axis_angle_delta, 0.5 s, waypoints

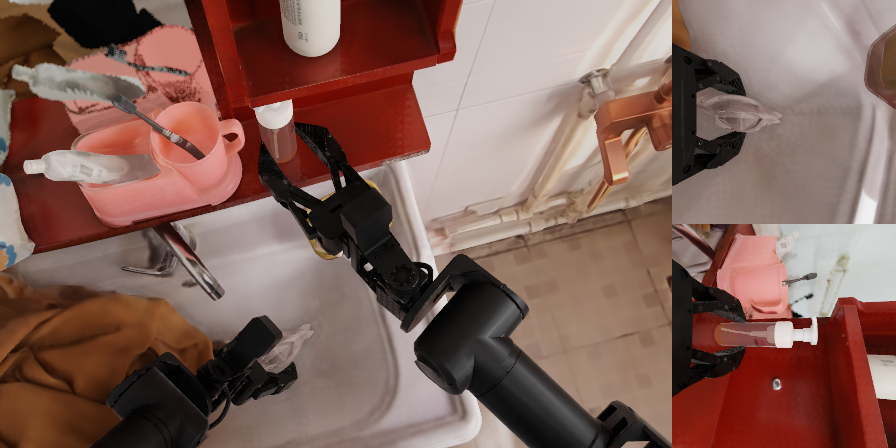R 573 -10 38, 92 37 -8, 38 -93 0, 42. L 378 66 -398, 26 -47 -85, -87 -49 0, 58. Camera 166 17 902, 30 -8 -95, -24 -97 0

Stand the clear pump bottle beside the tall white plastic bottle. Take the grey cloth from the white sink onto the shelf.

right position: 0.0 0.0 0.8; rotation: -0.34 0.54 -0.77 0.4; gripper: 2.9
left position: 0.0 0.4 1.2; rotation: -0.26 -0.57 0.78 0.4; gripper: 2.9
